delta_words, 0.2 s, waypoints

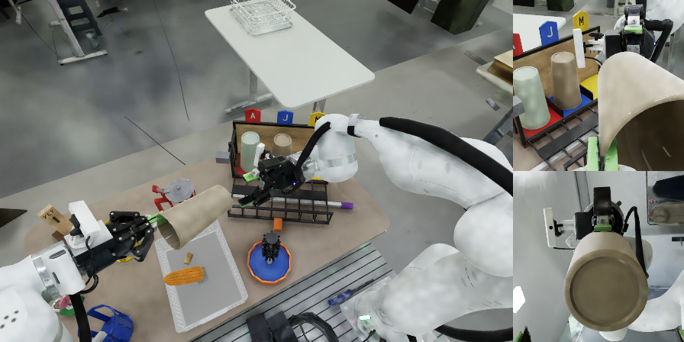R -37 603 382, -80 -24 -55, -16 97 -18, 83. L -209 555 285, 71 25 66, 68 -2 -73, 4. Camera 943, 0 80 60, 100 0 0

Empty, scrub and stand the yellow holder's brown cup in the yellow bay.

R left 10 near 5 tipaway 0 close 1 L tipaway 0 close 4
